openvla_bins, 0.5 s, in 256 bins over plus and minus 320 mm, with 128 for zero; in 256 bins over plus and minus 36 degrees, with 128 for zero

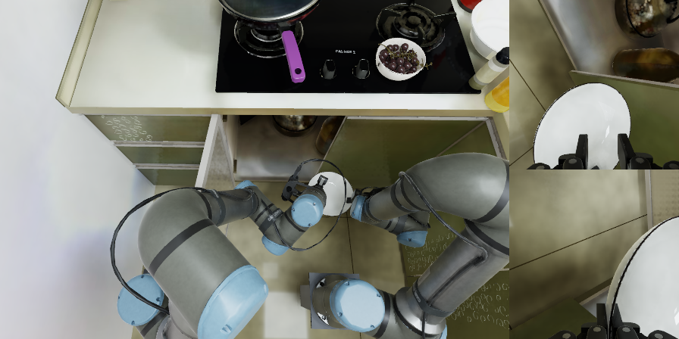R 372 122 1126, -52 16 84, -80 -43 -41, 6. L 219 72 1015, 28 -12 95, 39 -89 -23, 29. Camera 1409, -1 -38 -93

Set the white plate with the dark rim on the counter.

128 128 128 128 128 128 0 132 156 147 129 137 147 86
